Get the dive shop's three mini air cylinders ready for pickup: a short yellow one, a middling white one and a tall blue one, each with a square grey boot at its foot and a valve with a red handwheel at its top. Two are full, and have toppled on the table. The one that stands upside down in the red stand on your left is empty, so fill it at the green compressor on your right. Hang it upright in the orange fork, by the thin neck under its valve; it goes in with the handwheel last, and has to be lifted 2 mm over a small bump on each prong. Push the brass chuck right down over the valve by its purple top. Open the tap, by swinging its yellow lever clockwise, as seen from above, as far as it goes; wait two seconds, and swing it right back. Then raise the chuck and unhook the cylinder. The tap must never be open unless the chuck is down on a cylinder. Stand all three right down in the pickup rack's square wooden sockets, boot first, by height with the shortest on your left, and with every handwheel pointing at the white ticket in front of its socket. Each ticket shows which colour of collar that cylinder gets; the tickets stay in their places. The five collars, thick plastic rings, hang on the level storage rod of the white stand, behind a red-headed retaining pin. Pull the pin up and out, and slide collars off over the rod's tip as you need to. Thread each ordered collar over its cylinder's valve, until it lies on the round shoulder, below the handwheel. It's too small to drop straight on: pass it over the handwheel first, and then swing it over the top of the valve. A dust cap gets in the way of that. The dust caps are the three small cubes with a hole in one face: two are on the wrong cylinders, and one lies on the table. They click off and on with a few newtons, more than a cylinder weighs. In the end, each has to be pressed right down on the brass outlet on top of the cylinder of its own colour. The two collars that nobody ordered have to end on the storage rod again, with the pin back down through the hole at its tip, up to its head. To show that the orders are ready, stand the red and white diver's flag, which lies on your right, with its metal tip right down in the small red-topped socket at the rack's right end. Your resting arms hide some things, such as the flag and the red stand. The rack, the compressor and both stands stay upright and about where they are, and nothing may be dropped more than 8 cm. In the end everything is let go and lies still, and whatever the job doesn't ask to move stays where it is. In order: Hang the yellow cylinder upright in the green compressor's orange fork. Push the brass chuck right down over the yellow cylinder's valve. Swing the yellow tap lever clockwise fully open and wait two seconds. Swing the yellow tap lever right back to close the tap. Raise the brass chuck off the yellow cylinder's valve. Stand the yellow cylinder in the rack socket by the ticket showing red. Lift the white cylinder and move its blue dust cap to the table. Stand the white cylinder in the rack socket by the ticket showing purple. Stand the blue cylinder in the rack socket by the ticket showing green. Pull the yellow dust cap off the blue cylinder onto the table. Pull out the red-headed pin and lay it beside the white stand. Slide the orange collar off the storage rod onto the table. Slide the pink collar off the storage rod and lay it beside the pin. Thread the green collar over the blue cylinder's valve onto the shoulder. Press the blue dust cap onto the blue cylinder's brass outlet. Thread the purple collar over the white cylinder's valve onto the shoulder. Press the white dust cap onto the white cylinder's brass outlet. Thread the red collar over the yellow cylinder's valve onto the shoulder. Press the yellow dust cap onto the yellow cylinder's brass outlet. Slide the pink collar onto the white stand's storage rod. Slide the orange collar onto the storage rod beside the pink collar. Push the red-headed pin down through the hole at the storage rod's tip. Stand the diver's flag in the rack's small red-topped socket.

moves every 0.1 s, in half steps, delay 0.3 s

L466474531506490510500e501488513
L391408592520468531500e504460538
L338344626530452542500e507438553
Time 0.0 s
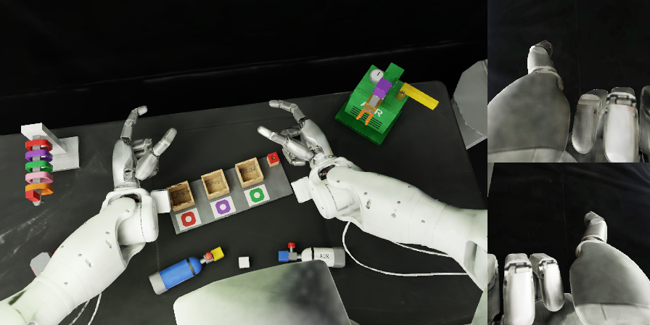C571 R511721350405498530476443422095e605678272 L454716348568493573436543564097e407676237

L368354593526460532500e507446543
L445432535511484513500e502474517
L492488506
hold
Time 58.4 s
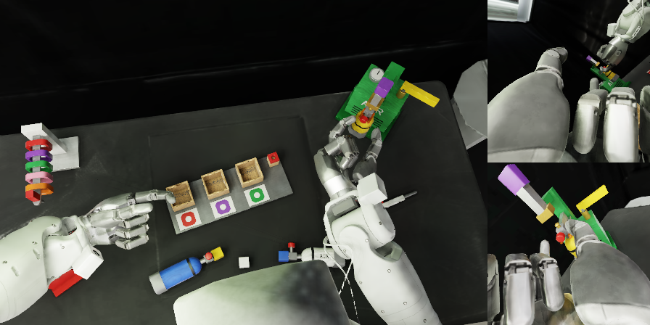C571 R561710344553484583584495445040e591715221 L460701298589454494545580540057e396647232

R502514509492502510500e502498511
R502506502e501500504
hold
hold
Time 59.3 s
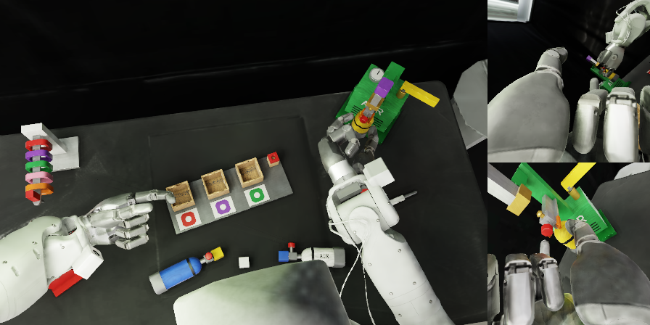C571 R562716347556501583583500444040e591714225 L460701298589454494545580540057e396647232

hold
hold
hold
R505508507
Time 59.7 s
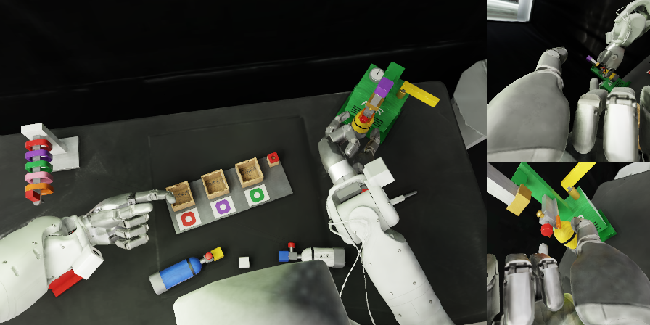C571 R562716347556501583583500444055e591714226 L460701298589454494545580540057e396647232

R508514512
R510514512
R509516514
R509516514
R510514512
R508512510
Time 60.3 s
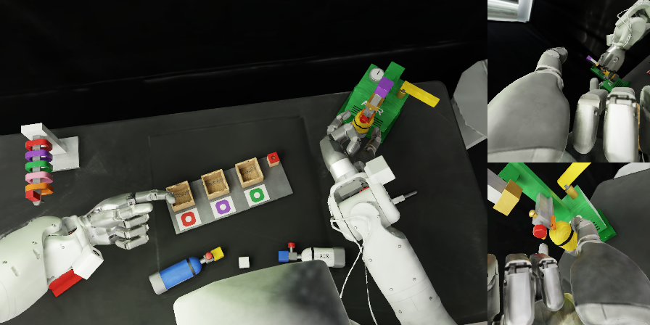C571 R564719350556501583583500444055e591714227 L460701298589454494545580540057e396647232

R504508509
R501504504502498500460
R500500502502498500460
R500500500500500500465
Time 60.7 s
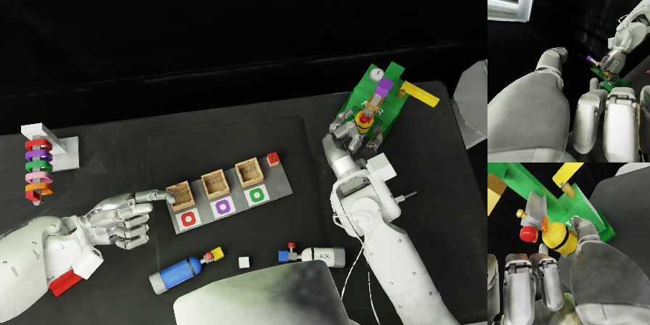C571 R565722352556501583583499444055e592714228 L460701298589454494545580540057e396647232

R500500500500500500465
R500500500500500500465
R497496497
R494492492
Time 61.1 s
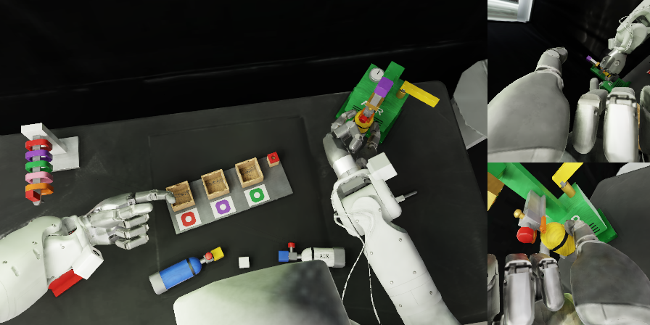C571 R565722352555500583583500445037e592714228 L460701298589454494545580540057e396647232

R489494485
R488498481
R492500488
R492500490
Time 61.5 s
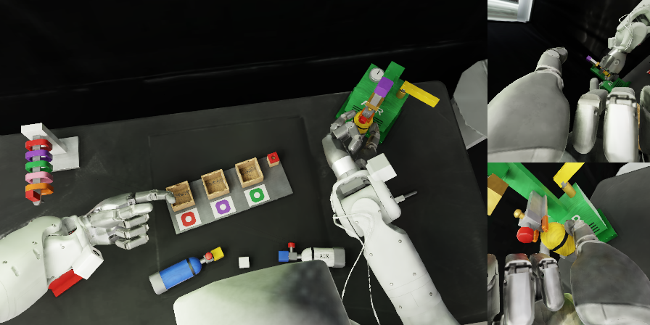C571 R564721351555500583583500445037e592714227 L460701298589454494545580540057e396647232

R491500486
R493500486
R492498488
R492496490
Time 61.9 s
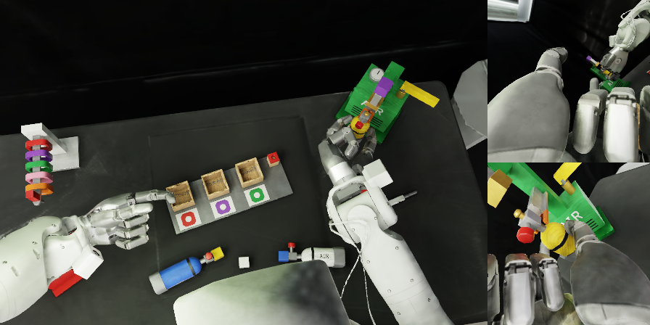C571 R562721348555500583583500445037e591715225 L460701298589454494545580540057e396647232

R492496490
R494496490
R494490488
R491482486
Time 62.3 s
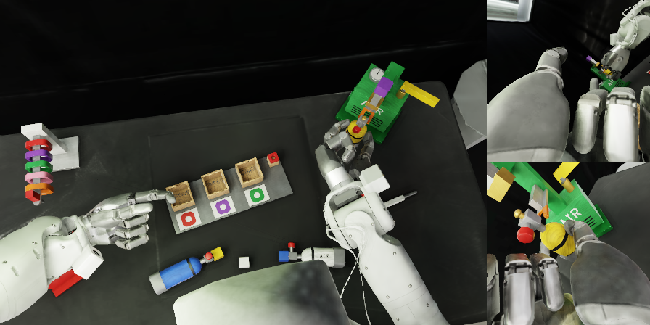C571 R560721345555500583583500445037e591715223 L460701298589454494545580540057e396647232

R491480486e489504487
R491480486e489504487
R494490492
hold
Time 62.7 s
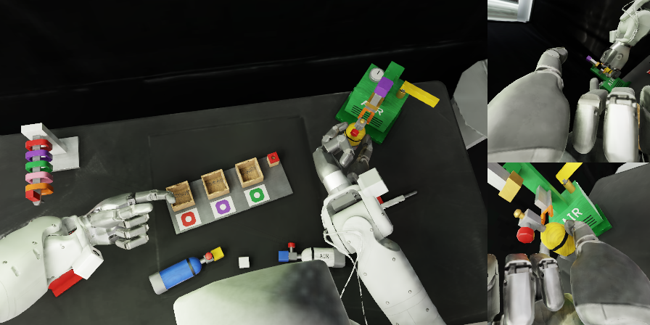C571 R559718343555500583583500445037e591715222 L460701298589454494545580540057e396647232

hold
hold
hold
L467488521504490499500e494500488
